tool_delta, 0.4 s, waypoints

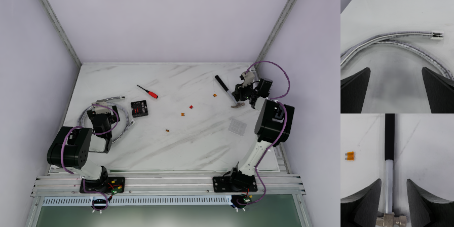R 385 883 661, -36 46 81, 90 -5 43, 42. L -334 881 523, -27 21 94, 96 6 26, 84. Camera 945, 1 86 50, 100 -1 0

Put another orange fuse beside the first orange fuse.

R567479496501487496501 L500500500
